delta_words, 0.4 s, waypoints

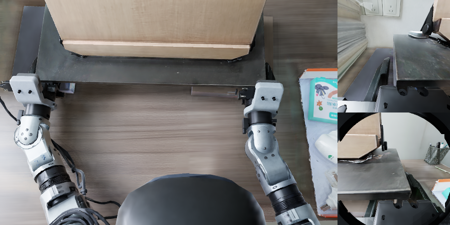R 190 642 260, 5 7 100, 100 -1 -5, 33. L -261 648 279, 8 5 100, 100 -2 -8, 34. Camera 712, 0 97 24, 100 0 0

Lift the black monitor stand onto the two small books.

R left 2 down 6 near 2 tipnear 2 ccw 1 open 2 L left 4 down 9 near 3 tipnear 2 ccw 2 tipright 1 open 1
